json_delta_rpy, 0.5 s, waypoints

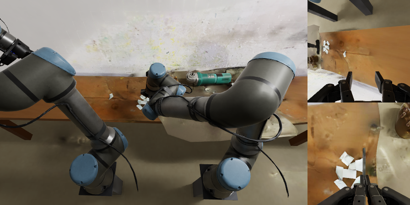R 452 51 57, 17 12 -98, 0 -99 -12, 4. L 488 600 264, -7 -50 -86, -5 87 -50, 51. Camera -134 1 953, 52 3 -85, 3 -100 -1

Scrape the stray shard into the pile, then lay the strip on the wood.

{"right": {"position": {"x": 30.9, "y": 86.2, "z": 6.1}, "rotation": {"roll": -3.7, "pitch": 0.9, "yaw": -2.7}, "grip": 0.00}}
